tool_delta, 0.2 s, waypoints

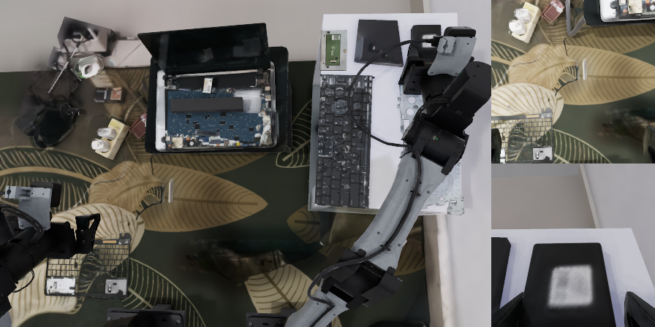R 276 697 322, 6 41 91, 100 -1 -7, 65. L -420 646 -3, 1 90 43, 100 1 -3, 98. Camera 1091, -12 98 15, 99 12 0

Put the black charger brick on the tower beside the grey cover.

R521498490500506497501 L500500500
